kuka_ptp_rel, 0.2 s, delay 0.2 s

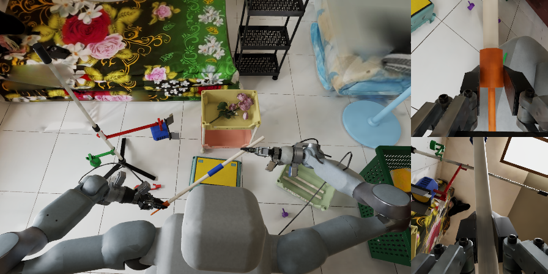R joints 37 23 -105 94 -59 26 62, 419 -119 526, 9 100 -3, -35 6 94, 15. L joints 3 16 67 -121 -66 17 59, 181 204 419, -6 -84 -54, -73 -34 59, 23. Camera -48 40 1535, 45 1 -89, 6 -100 2

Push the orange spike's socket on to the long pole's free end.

R: PTP_REL {A1 -0.05, A2 0.06, A3 -0.01, A4 -0.10, A5 -0.07, A6 -0.08, A7 0.18}
R: GRIP(0.0)
L: PTP_REL {A1 -0.19, A2 -0.41, A3 -0.07, A4 -0.26, A5 -0.27, A6 0.53, A7 -0.57}
L: GRIP(0.0)
